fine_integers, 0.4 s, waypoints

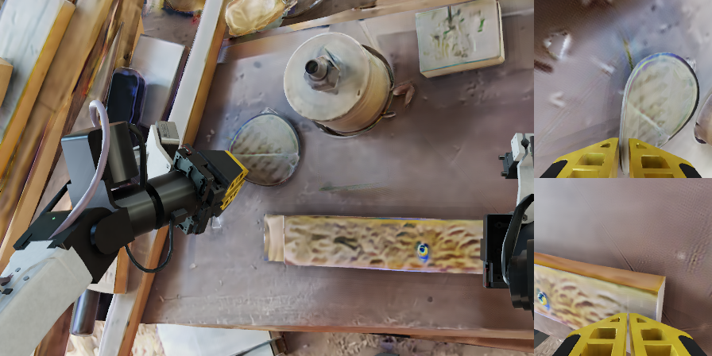R 291 -122 35, 6 43 -90, 3 -90 -43, 0. L 362 204 29, 36 -33 -87, 67 -56 48, 5. Camera 295 -201 713, 8 47 -88, 4 -88 -46
29056,-12166,3474,-26985,-187,-930,0,36165,20374,2898,24117,11244,2608,490

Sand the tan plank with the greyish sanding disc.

29245,-12291,4958,-27905,-92,29,1500,35723,20682,3092,24190,11287,2693,2837
